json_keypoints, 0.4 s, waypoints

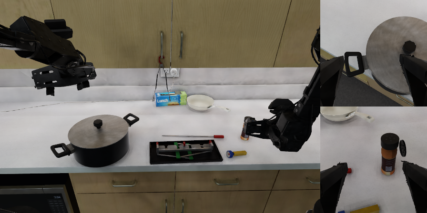R 437 -339 182, 96 -10 -27, -11 -99 -1, 67. L 381 313 349, 66 41 -63, 52 -85 -1, 67. Camera -189 44 591, 88 -3 -47, -3 -100 0
{"right": {"points": [322.2, -326.7, 213.5, 441.9, -295.8, 181.8, 432.5, -382.3, 181.3]}, "left": {"points": [302.4, 263.6, 425.1, 404.1, 275.5, 348.9, 358.7, 349.7, 349.6]}}

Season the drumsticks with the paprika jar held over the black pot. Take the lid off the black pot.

{"right": {"points": [326.4, -332.1, 210.8, 447.3, -302.1, 182.8, 437.3, -388.5, 182.4]}, "left": {"points": [308.3, 258.1, 429.4, 410.2, 273.4, 354.1, 362.9, 346.4, 355.1]}}
